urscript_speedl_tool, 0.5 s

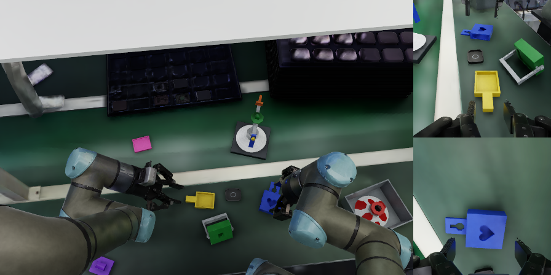R 198 961 267, -23 97 7, -27 0 -96, 78. L -86 973 281, 73 68 -6, -8 0 -100, 40. Camera 1024, 0 90 43, 100 0 0

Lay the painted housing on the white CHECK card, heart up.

speedl(in_tool([-0.188, 0.003, 0.058, -0.11, 0.07, -0.45]), a=5) # right
rq_move(27) # right
speedl(in_tool([0.000, 0.000, 0.000, 0.00, 0.00, 0.00]), a=5) # left
rq_move(140) # left
